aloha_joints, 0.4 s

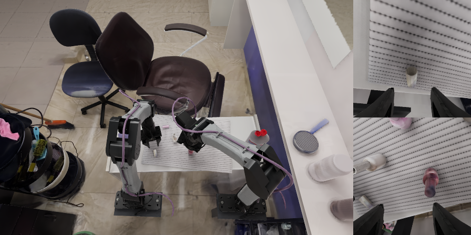R joints 45 95 69 -52 0 69, 243 10 121, 15 15 -98, -40 -90 -20, 49. L joints -6 112 72 -70 8 -20, 256 180 56, -36 -10 -93, 27 -96 0, 38. Camera -82 35 974, 47 3 -88, 3 -100 -2
[-0.099, 1.953, 1.249, -1.223, 0.137, -0.355, 0.42, 0.778, 1.658, 1.199, -0.899, -0.006, 1.199, 0.55]

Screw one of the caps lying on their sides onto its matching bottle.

[-0.101, 1.953, 1.167, -1.144, 0.152, -0.371, 0.42, 0.778, 1.658, 1.199, -0.899, -0.006, 1.199, 0.56]
